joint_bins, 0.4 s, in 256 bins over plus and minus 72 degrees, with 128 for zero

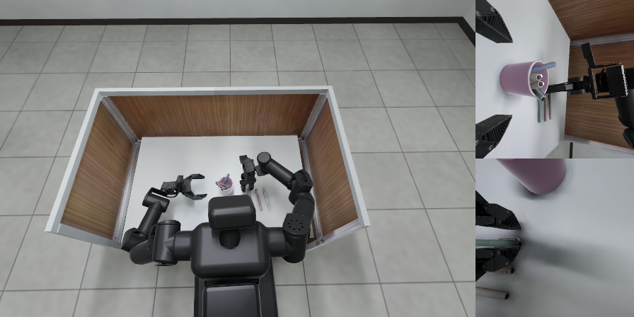R joints -57 -26 73 -68 -143 61 -74, 386 -98 26, -16 3 -99, 21 -98 -6, 29. L joints -3 41 -19 -85 21 -10 -65, 383 137 100, 16 -94 -31, -99 -17 0, 108. Camera -116 -19 1400, 46 -1 -89, -2 -100 0

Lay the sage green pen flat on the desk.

129 109 126 83 117 105 112 69 128 128 128 128 128 128 128 254
